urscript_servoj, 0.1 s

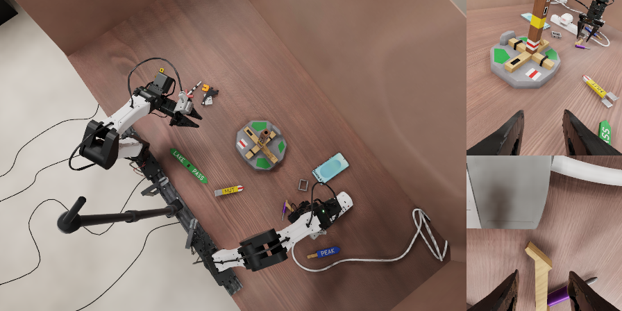R joints -10 121 86 -61 -5 72, 367 -301 26, -9 10 -99, -99 -10 8, 38. L joints 25 72 36 -40 68 60, 255 198 155, 48 -80 -36, -77 -58 25, 33. Camera 181 -132 1406, 8 12 -99, 81 -58 0
servoj([-0.1708, 2.1161, 1.5090, -1.0649, -0.0922, 1.2606]) # right
rq_move(155) # right
servoj([0.4314, 1.2592, 0.6201, -0.6919, 1.1919, 1.0486]) # left
rq_move(168) # left

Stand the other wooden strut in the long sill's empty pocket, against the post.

servoj([-0.1672, 2.1335, 1.5112, -1.0663, -0.1040, 1.2542]) # right
rq_move(154) # right
